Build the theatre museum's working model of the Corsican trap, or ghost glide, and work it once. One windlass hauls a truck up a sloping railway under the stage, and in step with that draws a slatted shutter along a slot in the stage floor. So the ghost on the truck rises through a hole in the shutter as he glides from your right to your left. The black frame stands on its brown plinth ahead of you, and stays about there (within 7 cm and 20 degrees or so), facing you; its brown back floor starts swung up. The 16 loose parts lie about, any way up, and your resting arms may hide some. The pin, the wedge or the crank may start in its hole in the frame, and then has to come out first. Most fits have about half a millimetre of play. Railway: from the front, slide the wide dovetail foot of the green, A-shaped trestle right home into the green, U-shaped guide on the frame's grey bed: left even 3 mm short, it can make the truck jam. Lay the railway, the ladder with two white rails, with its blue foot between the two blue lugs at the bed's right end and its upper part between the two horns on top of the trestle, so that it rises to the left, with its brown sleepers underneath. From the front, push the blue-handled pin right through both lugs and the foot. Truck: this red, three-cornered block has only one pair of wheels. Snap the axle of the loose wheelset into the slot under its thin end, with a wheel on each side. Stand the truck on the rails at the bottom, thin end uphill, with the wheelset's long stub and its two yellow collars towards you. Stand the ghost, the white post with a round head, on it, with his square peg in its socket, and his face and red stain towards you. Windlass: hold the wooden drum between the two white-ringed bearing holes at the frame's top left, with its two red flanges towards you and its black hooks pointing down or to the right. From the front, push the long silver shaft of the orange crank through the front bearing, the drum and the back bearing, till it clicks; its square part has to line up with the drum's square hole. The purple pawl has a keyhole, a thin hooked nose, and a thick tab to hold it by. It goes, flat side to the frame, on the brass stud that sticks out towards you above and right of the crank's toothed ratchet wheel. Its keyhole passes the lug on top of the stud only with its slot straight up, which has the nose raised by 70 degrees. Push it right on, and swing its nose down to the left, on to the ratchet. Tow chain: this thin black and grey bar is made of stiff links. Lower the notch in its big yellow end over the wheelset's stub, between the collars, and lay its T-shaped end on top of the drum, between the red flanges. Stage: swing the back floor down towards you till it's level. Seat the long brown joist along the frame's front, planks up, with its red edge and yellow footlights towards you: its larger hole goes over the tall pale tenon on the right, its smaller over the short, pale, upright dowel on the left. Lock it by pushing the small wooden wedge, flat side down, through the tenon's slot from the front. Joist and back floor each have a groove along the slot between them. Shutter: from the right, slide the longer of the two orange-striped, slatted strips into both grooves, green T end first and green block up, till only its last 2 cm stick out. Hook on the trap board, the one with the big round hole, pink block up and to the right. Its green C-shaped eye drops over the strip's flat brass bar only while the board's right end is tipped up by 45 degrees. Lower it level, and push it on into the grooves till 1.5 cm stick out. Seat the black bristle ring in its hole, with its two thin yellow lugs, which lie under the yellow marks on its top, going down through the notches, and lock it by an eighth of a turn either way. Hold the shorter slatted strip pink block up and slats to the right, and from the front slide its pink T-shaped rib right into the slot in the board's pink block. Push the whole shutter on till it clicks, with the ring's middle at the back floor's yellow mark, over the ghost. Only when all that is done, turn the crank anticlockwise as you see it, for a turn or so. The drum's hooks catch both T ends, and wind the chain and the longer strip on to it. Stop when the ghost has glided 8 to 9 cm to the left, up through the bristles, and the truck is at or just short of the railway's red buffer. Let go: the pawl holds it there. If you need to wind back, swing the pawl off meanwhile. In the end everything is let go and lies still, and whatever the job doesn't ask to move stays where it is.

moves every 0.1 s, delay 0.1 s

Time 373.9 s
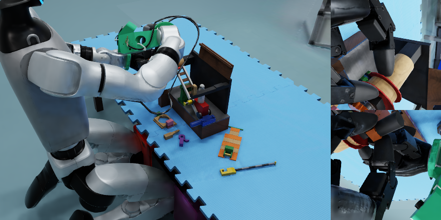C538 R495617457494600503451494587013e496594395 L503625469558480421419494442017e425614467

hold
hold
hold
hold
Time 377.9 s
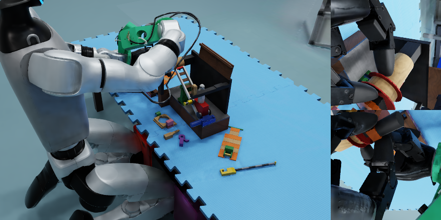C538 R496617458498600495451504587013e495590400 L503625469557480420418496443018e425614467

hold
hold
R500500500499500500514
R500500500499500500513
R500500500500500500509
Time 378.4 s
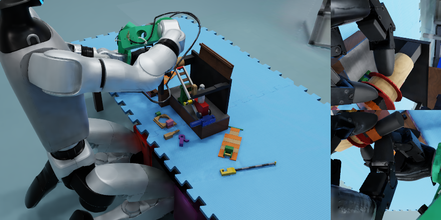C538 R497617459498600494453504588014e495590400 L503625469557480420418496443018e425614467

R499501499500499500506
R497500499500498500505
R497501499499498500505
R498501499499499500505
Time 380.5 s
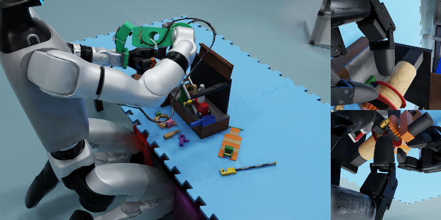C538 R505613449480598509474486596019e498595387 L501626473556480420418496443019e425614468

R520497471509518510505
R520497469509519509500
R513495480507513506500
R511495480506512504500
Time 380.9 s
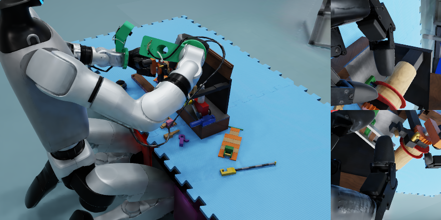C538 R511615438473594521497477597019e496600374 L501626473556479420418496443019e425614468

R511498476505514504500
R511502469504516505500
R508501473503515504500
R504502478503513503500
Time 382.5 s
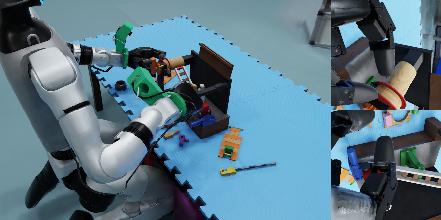C538 R503633420466584542554481582019e477612353 L500626473557480420418496443019e425614468

R503515494498512503500
R504515494498513502500
R505515493497513502500
R507515493496514502500
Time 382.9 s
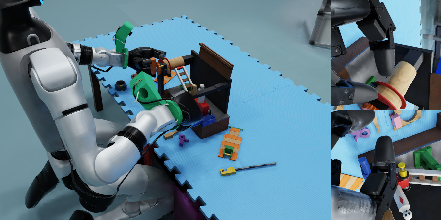C538 R505637418469583546566484573019e474614353 L500626473557480420418496443019e425614468

R508515492496514502500
R510517491496516502500
R511518490495518502500
R512519489495519502500
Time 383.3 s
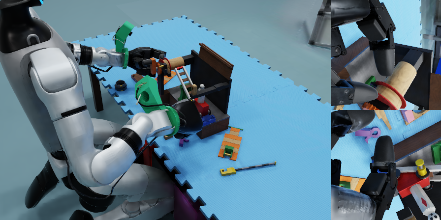C538 R507642417474583549579489560019e472617355 L500626473557480420418496443019e425614468

R512518488494518502500
R510516488494516502500
R510514489495514501500
R509513490495513501500
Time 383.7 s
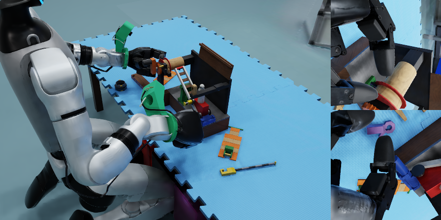C538 R511647415481584550589494545019e470619357 L500626473557480420418496443019e425614468

R509513491495513501500
R506509493496509500500
R505507494496508500500
R505507494496507499500
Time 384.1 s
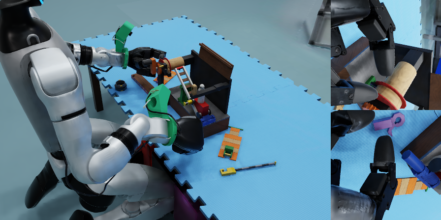C538 R513650413484585550594497534019e469620360 L500626473557480420418496443019e425614468

R505508495495508500500
R503506495496506499500
R503506496496506500500
R503507496496507500500
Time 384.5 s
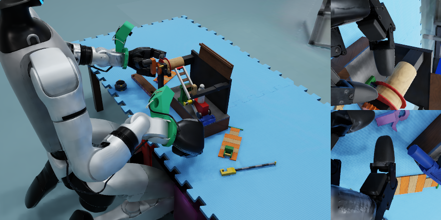C538 R514651413487587549596499526019e469621362 L500626473557480420418496443019e425614468

R503508496495508501500
R502505496496505500500
R501503497497502499500
R499502498
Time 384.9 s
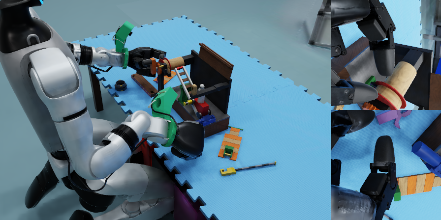C538 R515653412489587547598502520019e469622364 L500626473557480420418496443019e425614468

R499501498
hold
hold
hold
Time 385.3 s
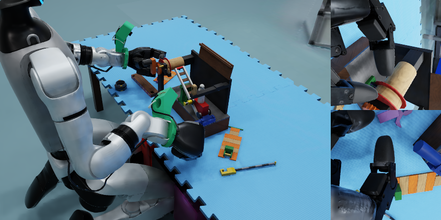C538 R515653412490588546598501519019e469622364 L500626473557480420418496443019e425614468

hold
hold
hold
hold
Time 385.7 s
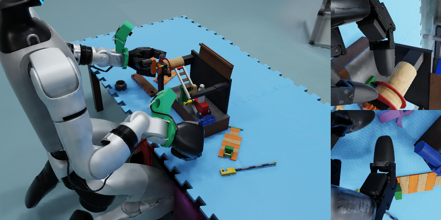C538 R515653412490588546598501520019e468622364 L500626473557480420418496443019e425614468

R500505503
R500509504
R500511505
R501507504
R500506505
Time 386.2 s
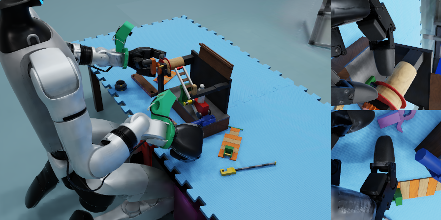C538 R515656413490588546598501519019e468623365 L500626473557480420418496443019e425614468

R500506505
R500507505
R501505504500499499494
R501504503500499499494
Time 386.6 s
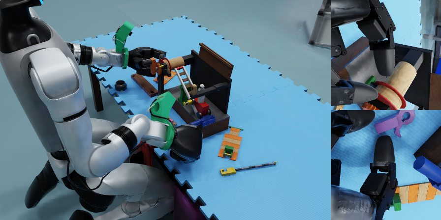C538 R515658414490589545598501519019e467623366 L500626473557480420418496443019e425614468

R500503503
R500502503
R500501503501500500483
R500500503501500500483
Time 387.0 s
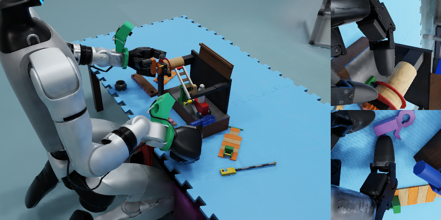C538 R514659414491589545598500520012e467623367 L500626473557480420418496443019e425614468

R501499503501500500490
R501500502500500500494
R501500501500500500494
R500500501500500500494
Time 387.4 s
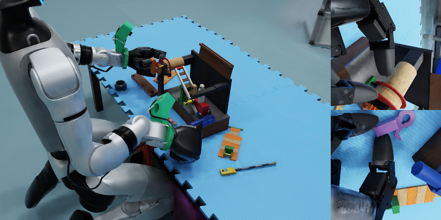C538 R515659414491589545598500519010e467623367 L500626473557480420418496443019e425614468

hold
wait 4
R500492500
R500483500
R505483489501503500494
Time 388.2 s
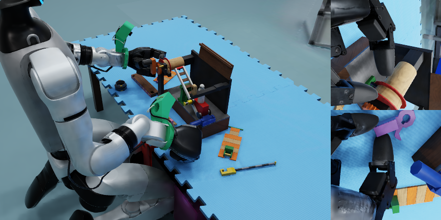C538 R514658415490589545598501519010e468623367 L500626473557479420418496443019e425614468

R511487478501506499494
R516495466501509499494
R515499463500509500494
R512500470500507500494
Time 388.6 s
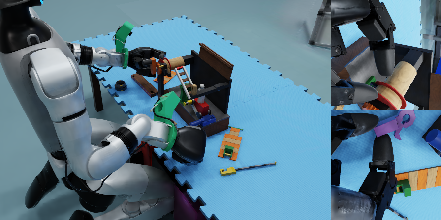C538 R517655407494588546599501513010e467622363 L500626473557479420418496443019e425614468

R510499474500506499494
R507500477500505499494
R506501477499505499494
R506501480499504499494
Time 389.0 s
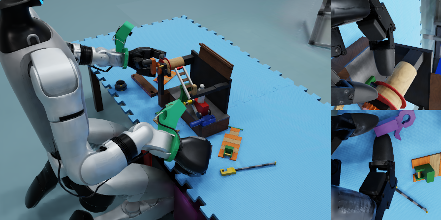C538 R520655399497588546600500506010e466621359 L500626473557479420418496443019e425614468

R505501485499503499494
R504501486499503500494
R503501487
R503501486499503500494
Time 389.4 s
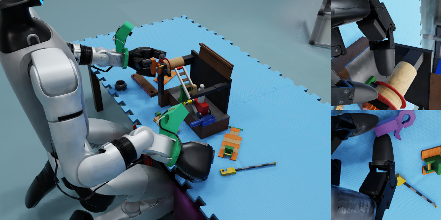C538 R521655396498589546600500503010e465621358 L500626473557479420418496443019e425614468

R502502487
R502502487499503500494
R502501487
R502500490
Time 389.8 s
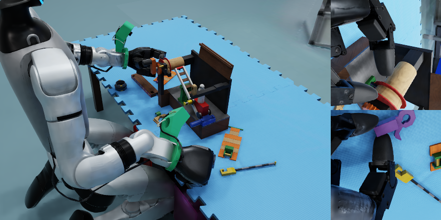C538 R521656392499589546600501501010e465620357 L500626473557479420418496443019e425614468

R502500493
R501500495
R501500495
R501500495
R501500495
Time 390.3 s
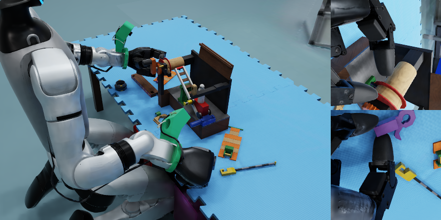C538 R521656392499589546600500500010e464620356 L500626473557479420418496443019e425614468

R501500496
R500500498
R500500499
hold
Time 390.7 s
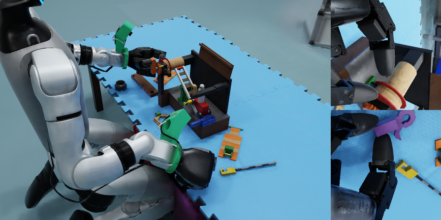C538 R522656391500589545600500500010e464620356 L500626473557479420418496443019e425614468

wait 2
R500503499
R500506499
R501508499
R500508501
R500507502
R500505502
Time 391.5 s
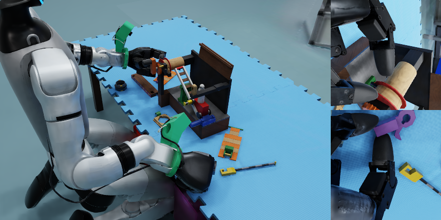C538 R522658390500589545600501500010e464620356 L500626473557479420418496443019e425614468

R500503502
R501501503
R500501503
R500501502
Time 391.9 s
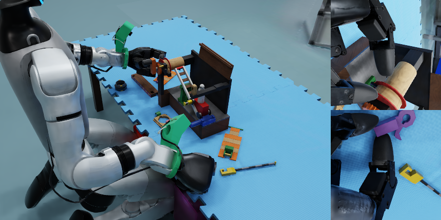C538 R522659390500589545600500500010e464621357 L500626473557479420418496443019e425614468

R499501502
R499501502
hold
hold
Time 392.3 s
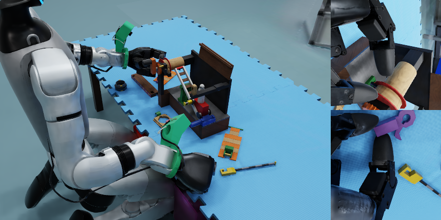C538 R522659390500589545600500500010e464621357 L500626473557479420418496443019e425614468

hold
R500500500499500500514
R500500499499500500513
R500500499500500500509
R500499499500500500506
R501499499500500500505
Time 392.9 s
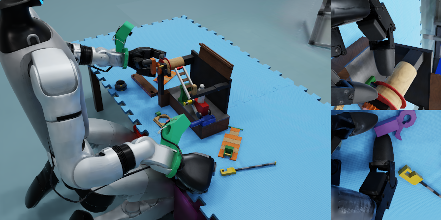C538 R522660390500589545600500500012e464621357 L500626473557479420418496443019e425614468

R501499499500500499505
hold
hold
hold
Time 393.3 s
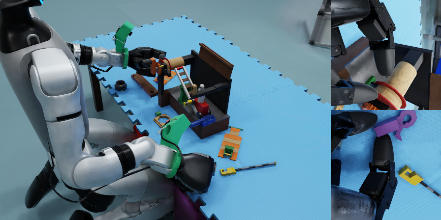C538 R522660390500589545600500500013e464621357 L500626473557479420418496443019e424614468

hold
hold
R500492496 L488503496505499499536
R499484492 L476505492510499497536
R500484493501504500511 L469502487516499495529
